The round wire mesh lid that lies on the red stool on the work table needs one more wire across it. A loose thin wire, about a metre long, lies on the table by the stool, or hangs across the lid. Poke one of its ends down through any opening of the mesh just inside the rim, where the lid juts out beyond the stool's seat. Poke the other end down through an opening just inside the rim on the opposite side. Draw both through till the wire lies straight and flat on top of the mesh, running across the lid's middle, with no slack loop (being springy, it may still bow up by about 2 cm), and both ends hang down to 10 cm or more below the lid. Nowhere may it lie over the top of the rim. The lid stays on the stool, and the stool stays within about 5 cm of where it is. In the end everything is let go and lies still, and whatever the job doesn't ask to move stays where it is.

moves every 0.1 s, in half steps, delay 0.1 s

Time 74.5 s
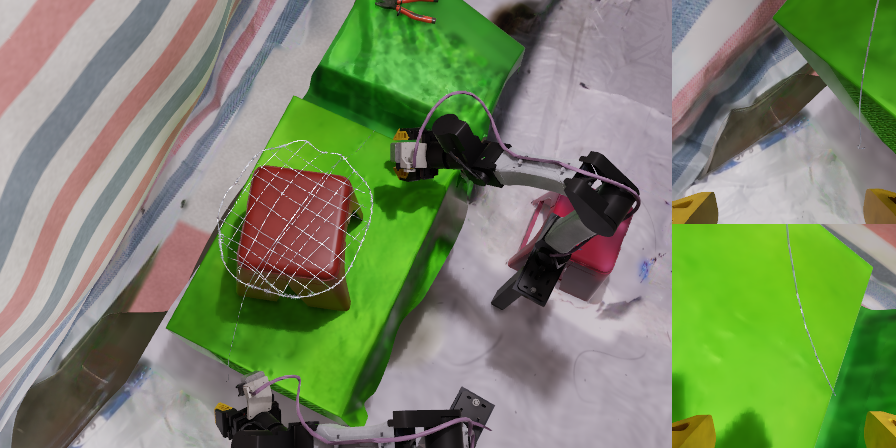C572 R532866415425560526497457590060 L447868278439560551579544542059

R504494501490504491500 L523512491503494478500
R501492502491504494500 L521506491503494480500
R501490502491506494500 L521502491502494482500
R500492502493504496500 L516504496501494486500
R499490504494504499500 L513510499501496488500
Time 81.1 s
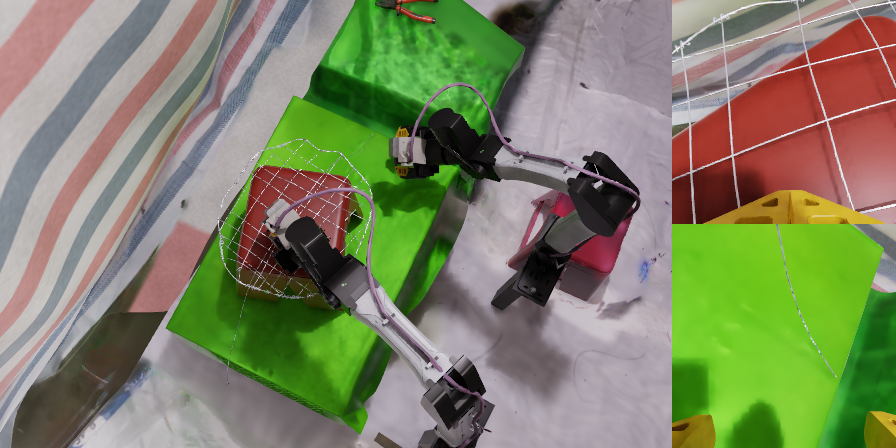C572 R533865415428565525498463593060 L469828356446561558572497569000

L504450491
L503444486
L505442462
L508438436
L508438436
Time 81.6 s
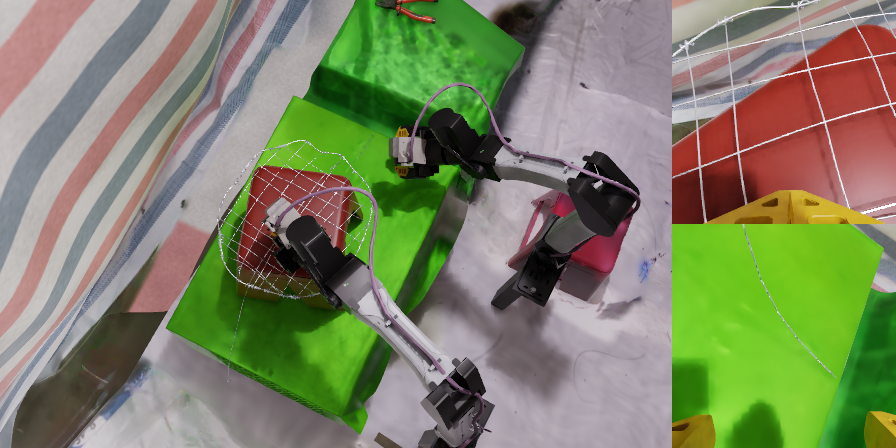C572 R533865415428565525498463593060 L470825354447563557572497570000

L512426420504498507500
L519428418504500507500
L523436411503502505500
L518448428
L519454435
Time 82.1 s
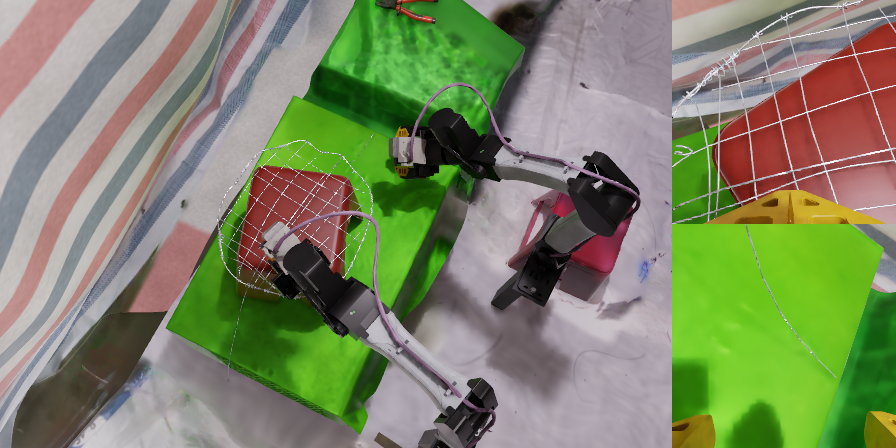C572 R533865415428565525498463593060 L470815339444561557570497572000

L521460441
L521462441
L520460445
L521460456503504505500
L521466466503504505500
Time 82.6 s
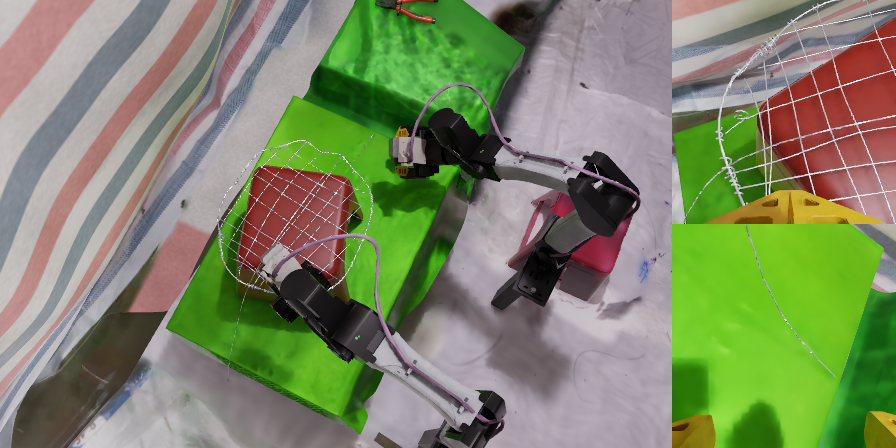C572 R533865415428565525498463593060 L471812329445561557570497571000

L518468471503504505500
L517470473
L515470473
L516466471503502505500
L516464471503502505500
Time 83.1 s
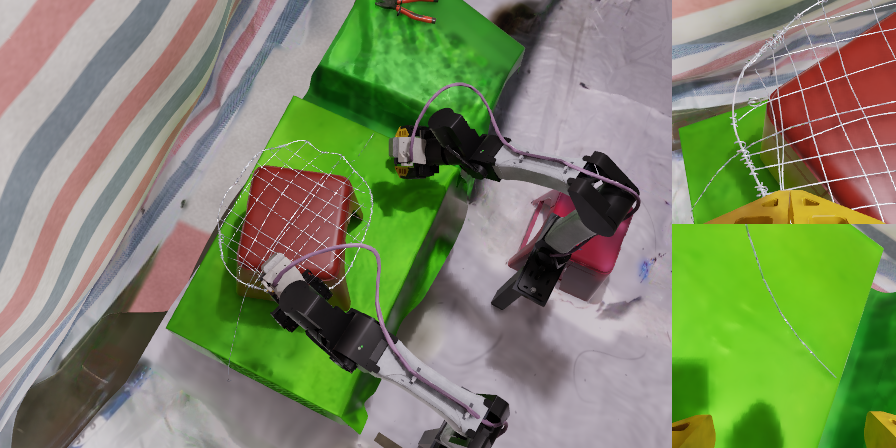C572 R533865415428565525498463593060 L471811326446562557571496571000

L517464473502502507500
L515464481502502507500
L516462485504502509500
L513462489504502509500
L513462489504500509500
